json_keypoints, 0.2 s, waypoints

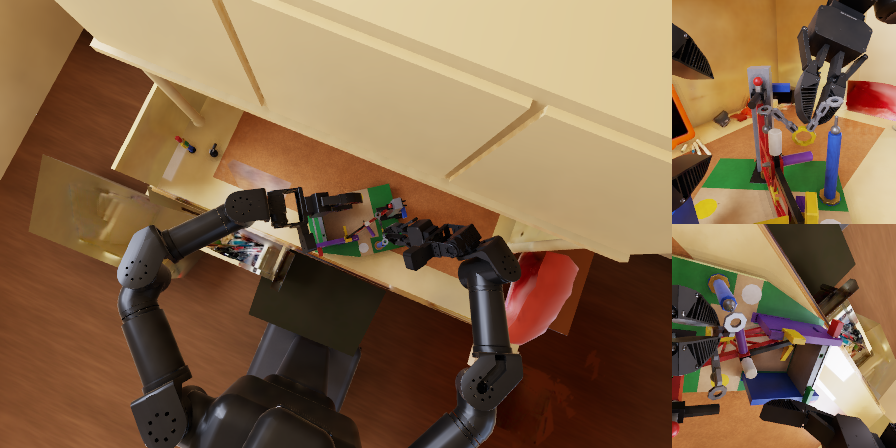R 554 -71 150, -9 62 -78, 68 61 41, 9. L 600 55 181, 50 -78 -38, -21 32 -92, 69. Camera 413 46 1126, 11 4 -99, 38 -93 0
{"right": {"points": [565.7, -145.4, 243.7, 544.6, -79.8, 144.3, 564.3, -62.1, 156.1]}, "left": {"points": [539.6, 148.1, 226.5, 590.5, 69.1, 139.5, 609.1, 40.7, 221.9]}}

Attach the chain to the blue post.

{"right": {"points": [565.6, -145.1, 240.7, 547.6, -76.8, 143.1, 561.2, -64.6, 151.3]}, "left": {"points": [539.2, 148.0, 226.3, 590.1, 69.1, 139.1, 608.9, 40.6, 222.1]}}
